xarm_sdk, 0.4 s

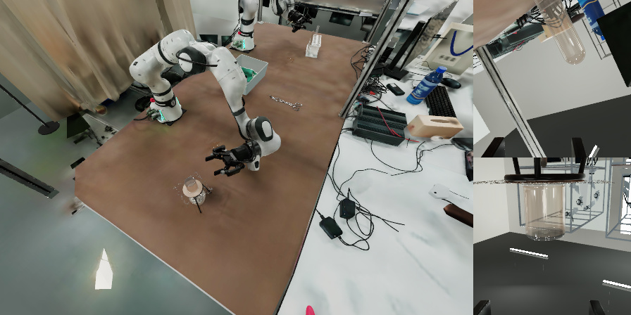R 558 -838 219, -48 -87 15, 88 -48 0, 75. L 483 663 228, 83 -56 -1, 50 74 45, 54. Camera 857 -1136 850, -30 50 -81, 87 50 -1
right.set_servo_cartesian([558.0, -838.2, 218.5, -1.7, 81.2, -120.5])
right.set_gripper_position(715)
left.set_servo_cartesian([482.6, 663.1, 228.4, 91.4, 63.3, 57.4])
left.set_gripper_position(520)

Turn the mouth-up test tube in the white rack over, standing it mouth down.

right.set_gripper_position(719)
left.set_servo_cartesian([452.3, 767.6, 172.4, 104.2, 85.6, 107.7])
left.set_gripper_position(524)
